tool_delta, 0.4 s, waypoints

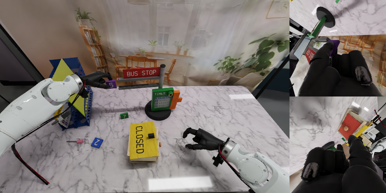R 194 579 250, -97 24 -3, -1 -17 -98, 37, tips 13 -113 201, 16 -163 199, -3 -121 122, 12 -123 89, 27 -118 103. L -183 444 501, 85 53 3, -6 3 100, 7, tips -3 132 209, -14 146 195, -22 118 121, -8 119 114, 8 117 107. Camera 704, 0 73 68, 100 0 0

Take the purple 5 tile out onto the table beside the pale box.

R500500500500500500503t500500500i500500500 L512469502485499490493t500500500i500500500m500500500
